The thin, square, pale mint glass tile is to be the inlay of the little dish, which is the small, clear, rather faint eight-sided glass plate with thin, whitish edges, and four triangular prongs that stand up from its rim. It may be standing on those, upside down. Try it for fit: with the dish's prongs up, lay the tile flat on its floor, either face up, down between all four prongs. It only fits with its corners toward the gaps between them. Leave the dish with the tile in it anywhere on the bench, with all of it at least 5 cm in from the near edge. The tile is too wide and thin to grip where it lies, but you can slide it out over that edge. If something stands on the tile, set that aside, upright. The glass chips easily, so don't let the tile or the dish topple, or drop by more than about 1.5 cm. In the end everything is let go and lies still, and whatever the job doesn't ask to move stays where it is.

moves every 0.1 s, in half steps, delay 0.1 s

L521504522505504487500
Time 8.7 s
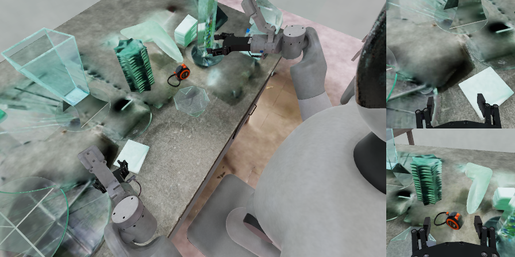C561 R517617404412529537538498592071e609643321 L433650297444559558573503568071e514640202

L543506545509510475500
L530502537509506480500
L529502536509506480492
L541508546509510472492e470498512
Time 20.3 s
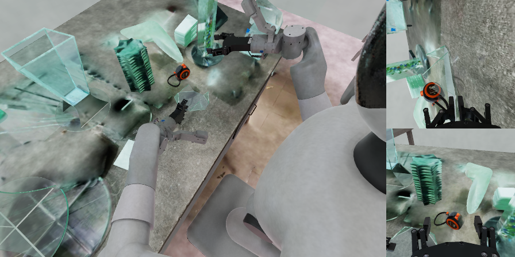C561 R517617404412529537538498592071e609643321 L492668368537550578479586454008e468612241

L497522489473502515500
L499520490473502515509
L499520490473500512500
L499518490473500512509
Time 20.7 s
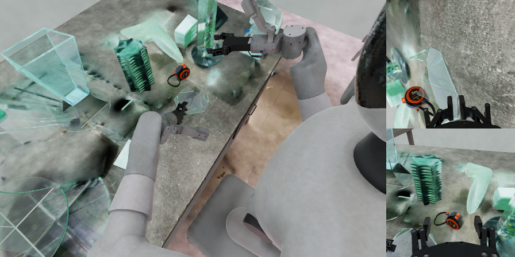C561 R517617404412529537538498592071e609643321 L492671366532567567472574439011e467608246

L497518491474502514500
L496512496484500510500
L496506498494500503500
L497508494
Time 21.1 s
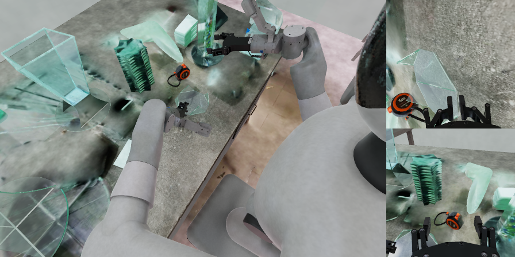C561 R517617404412529537538498592071e609643321 L492672365528576559467565431010e467606250

L497508494499500501514
L496508496
L497508494499500501496
L497508494499500501488
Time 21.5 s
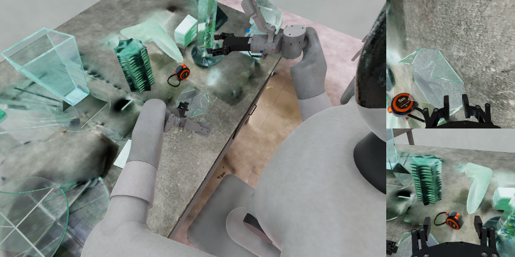C561 R517617404412529537538498592071e609643321 L492673365528576559467565431019e467606250

L497506497499500501491
hold
hold
hold
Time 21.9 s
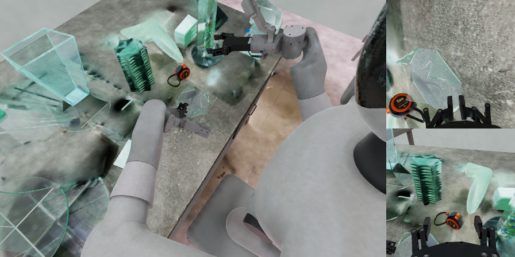C561 R517617404412529537538498592071e609643321 L491673365527577558467564431010e467606250

L501498501500500500512
L501496501500500500512
L499494499500500500516
L497490494501500499509
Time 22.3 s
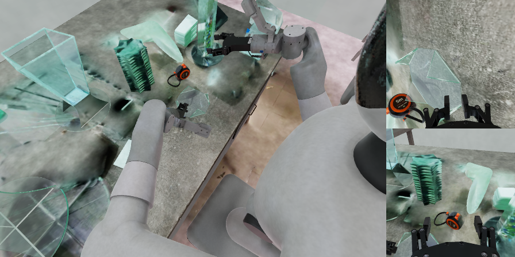C561 R517617404412529537538498592071e609643321 L491673365527577558467564431024e466606249

L495490489501500499508
L492492486500500500505
L490494481500500500506
L488494476
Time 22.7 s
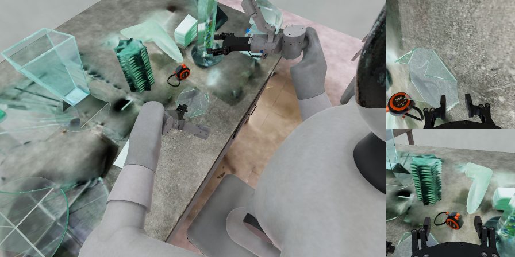C561 R517617404412529537538498592071e609643321 L490672362527577558467564431033e465605246

L482482467503500497507
L481470460506500497505
L476450454510500496511
L476436449516500493509
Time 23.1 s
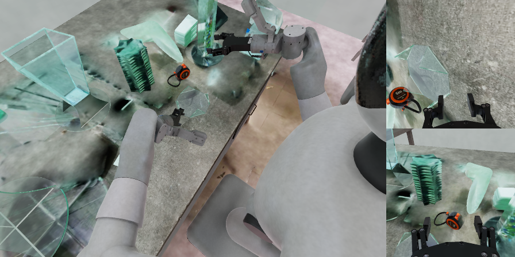C561 R517617404412529537538498592071e609643321 L486667353529574560468567433042e462603236

L477432456517498492514
L482436464517500492510
L492460483511500495506
L494488494
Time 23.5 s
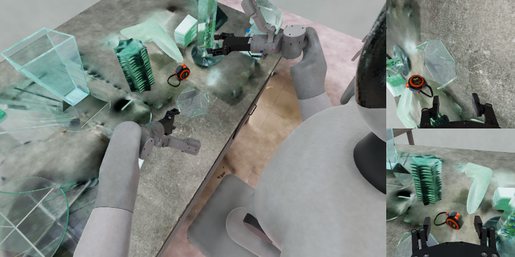C561 R517617404412529537538498592071e609643321 L482656346532566568472575440055e459601225

hold
hold
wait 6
L489502494502488490500
L478506491502474479500
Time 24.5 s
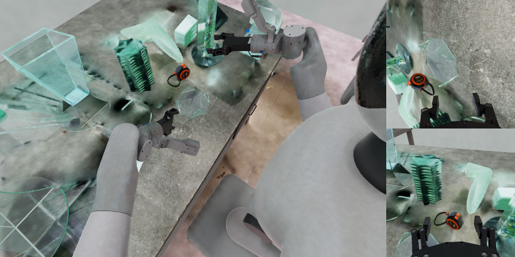C561 R517617404412529537538498592071e609643321 L482655346532564570476577441055e460601222

L471512487499470476500
L473510487502472476500
L473508487502470476500
L472512485501470475500
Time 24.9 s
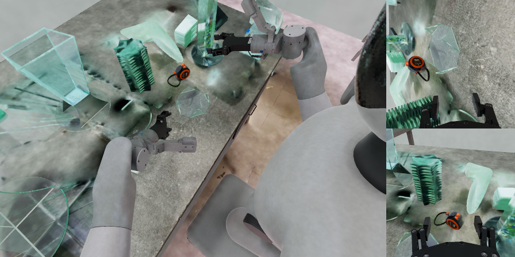C561 R517617404412529537538498592071e609643321 L476656344526558577505579439055e462604216

L473510487502472476500
L472512485502470476500
L473510487501470475505
L473510487501472475505
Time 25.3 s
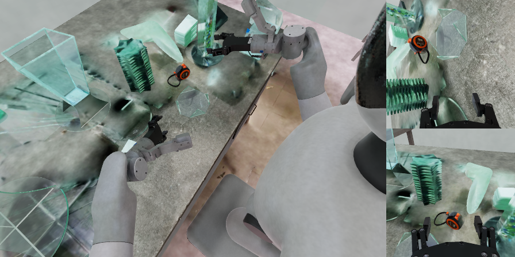C561 R517617404412529537538498592071e609643321 L470658342519552583533576444057e464606210

L472508488502472476505
L473510487502470476500
L473510487501470475500
L475512485501470475500
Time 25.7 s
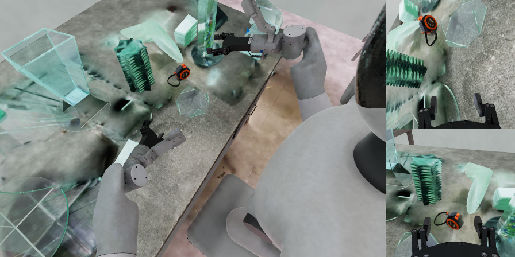C561 R517617404412529537538498592071e609643321 L464659339510548587557569455061e467609206

L473510487500470477500
L475510488502472476500
L475508488502472476500
L473512487502470476500
